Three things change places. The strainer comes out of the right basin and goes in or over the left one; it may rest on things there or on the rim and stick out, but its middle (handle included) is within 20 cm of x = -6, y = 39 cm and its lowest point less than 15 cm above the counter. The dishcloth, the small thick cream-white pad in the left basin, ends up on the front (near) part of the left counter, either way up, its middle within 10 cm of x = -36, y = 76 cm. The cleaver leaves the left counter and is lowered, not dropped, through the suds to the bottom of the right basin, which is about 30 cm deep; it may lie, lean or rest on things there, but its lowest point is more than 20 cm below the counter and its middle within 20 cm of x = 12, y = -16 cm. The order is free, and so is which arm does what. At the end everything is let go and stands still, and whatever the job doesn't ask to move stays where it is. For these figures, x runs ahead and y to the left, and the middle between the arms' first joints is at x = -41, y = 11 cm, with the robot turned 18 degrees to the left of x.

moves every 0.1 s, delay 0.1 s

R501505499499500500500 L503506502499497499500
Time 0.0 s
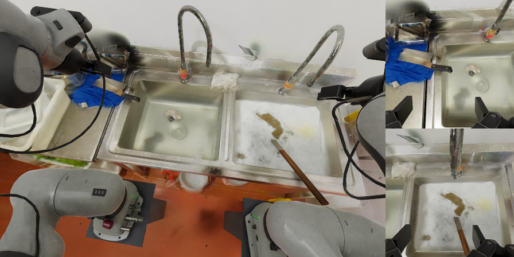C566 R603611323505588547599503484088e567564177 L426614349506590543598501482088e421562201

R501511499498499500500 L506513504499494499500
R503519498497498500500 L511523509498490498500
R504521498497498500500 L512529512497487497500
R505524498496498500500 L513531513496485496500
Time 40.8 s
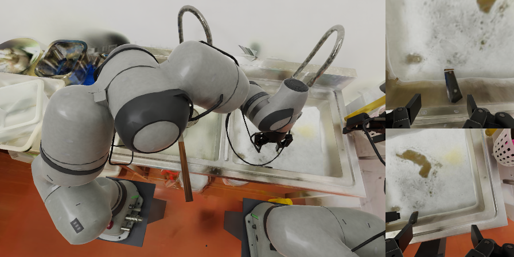C566 R636640304503600508593500464085e586552191 L584692309511597477598486488069e478567297

hold
hold
hold
hold
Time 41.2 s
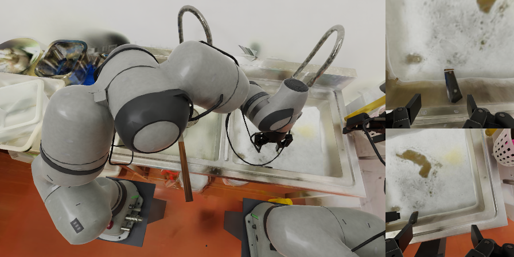C566 R636640304503600508593500464085e586552191 L584692310511597477598486488069e478567297

hold
hold
hold
hold
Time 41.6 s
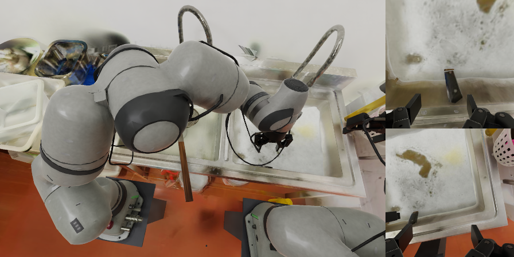C566 R636640304503600508593500464085e586552191 L584692310511597477598486488069e478567297

done
